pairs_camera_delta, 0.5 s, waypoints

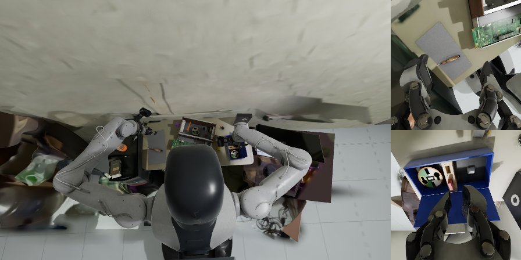R 264 87 1249, 1 31 95, -2 -95 31, 17. L -282 1 1134, 36 7 93, 85 38 -36, 77. Camera 1280, -2 -31 -95

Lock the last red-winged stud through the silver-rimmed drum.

R: position x=+28 y=+21 z=+24 rotation rx=+0.4 ry=-1.9 rz=-5.9 grip=+1 | L: position x=+0 y=+0 z=+0 grip=+1
